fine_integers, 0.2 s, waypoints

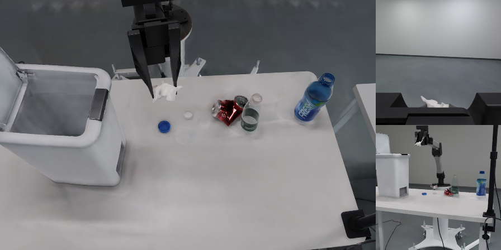R 587 -151 409, 99 -13 -2, -13 -99 0, 40. Camera 902 -218 870, -44 16 -88, 33 94 1
58745,-15064,40909,21740,-1409,21340,3971

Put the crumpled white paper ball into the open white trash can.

56625,-18846,41270,21391,-3010,20257,3793
